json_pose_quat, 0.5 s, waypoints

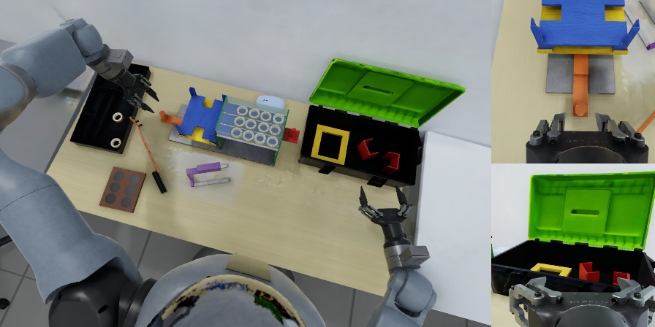R 419 -331 117, 93 27 -26, 28 -96 0, 103. L 512 432 100, 0 -35 -94, -100 0 0, 45. Camera 124 8 948, 30 8 -95, 25 -97 0
{"right": {"position": [0.419, -0.331, 0.117], "rotation": [0.085, -0.786, -0.111, -0.602], "gripper": 0.103}, "left": {"position": [0.512, 0.432, 0.100], "rotation": [0.124, 0.696, -0.696, 0.126], "gripper": 0.045}}

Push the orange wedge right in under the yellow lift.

{"left": {"position": [0.509, 0.417, 0.052], "rotation": [0.124, 0.695, -0.697, 0.126]}}
